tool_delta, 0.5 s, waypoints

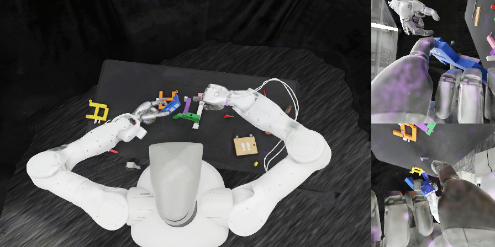R 64 996 409, -41 89 21, 76 46 -46, 38, tips -48 -73 200, -45 -120 200, -24 -78 98, -3 -82 92, 18 -87 80. L -98 1019 380, 98 19 1, -12 60 79, 50, tips -50 64 199, -50 126 200, -25 75 101, -5 78 96, 15 80 86. Camera 1288, -1 96 30, 100 1 0

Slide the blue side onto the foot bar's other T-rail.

R484483496506499503499t500500500i500501500r500500500 L502483518511499501454l500500500
